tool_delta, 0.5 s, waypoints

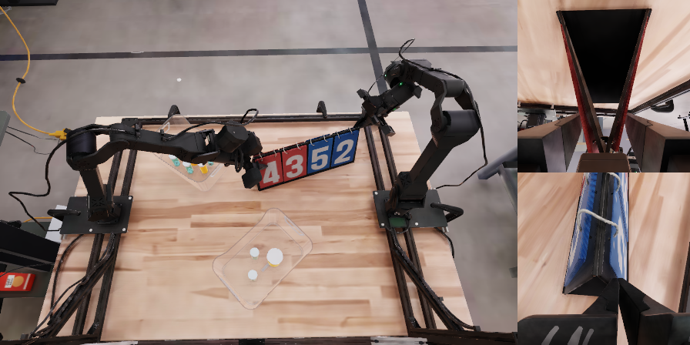R 315 812 570, -62 75 -21, -38 -7 92, 0. L 0 815 448, 72 66 22, -29 0 96, 42. Camera 931, -1 90 45, 100 1 0

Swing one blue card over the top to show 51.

R503500503500500500500 L500500500500500500458
